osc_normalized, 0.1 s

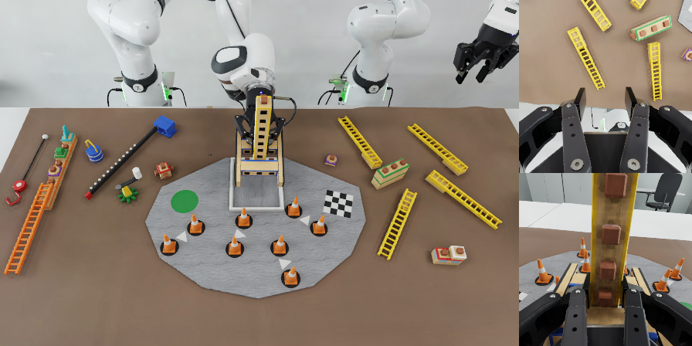R 445 -4 158, 96 -1 -26, 1 -100 7, 33. L 353 505 316, 0 0 -100, 7 -100 0, 50. Camera 1055 -45 890, -59 4 -81, 3 100 3

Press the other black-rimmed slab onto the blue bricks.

[0.000, 0.000, 0.000, 0.004, 0.003, 0.001, 1.00, 0.000, 0.000, 0.000, 0.000, 0.000, 0.000, -0.13]
